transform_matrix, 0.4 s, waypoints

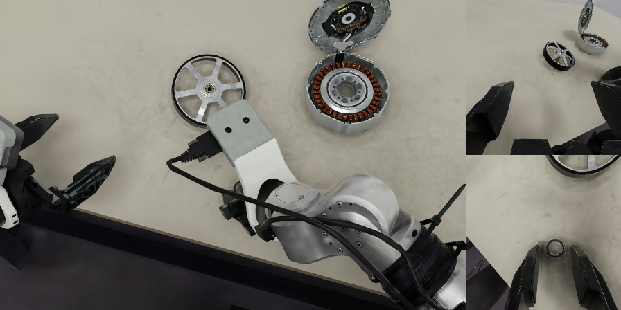R 305 47 12, 45 36 -82, 62 -79 -1, 34. L 309 218 88, 77 -56 -30, -54 -83 16, 82. Camera 54 32 681, 40 4 -92, 11 -99 0
right matrix: 0.644 0.617 0.452 0.305 0.499 -0.787 0.362 0.047 0.579 -0.008 -0.815 0.012; gripper: 0.034
left matrix: 0.341 -0.538 0.771 0.309 -0.037 -0.827 -0.561 0.218 0.939 0.162 -0.302 0.088; gripper: 0.082

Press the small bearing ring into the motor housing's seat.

right matrix: 0.644 0.616 0.454 0.304 0.505 -0.788 0.353 0.046 0.575 0.002 -0.818 0.010; gripper: 0.012
left matrix: 0.339 -0.538 0.772 0.309 -0.037 -0.827 -0.560 0.218 0.940 0.162 -0.301 0.088
